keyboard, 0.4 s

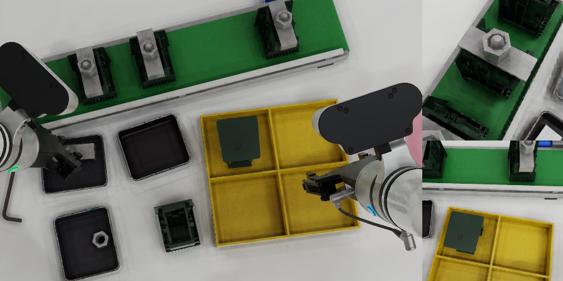R 155 813 164, -11 94 31, 94 0 35, 61. L -197 906 211, 19 96 20, 70 1 -71, 25. Camera 950, 0 97 24, 100 0 0

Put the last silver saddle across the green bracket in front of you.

L> d1 f5 x25
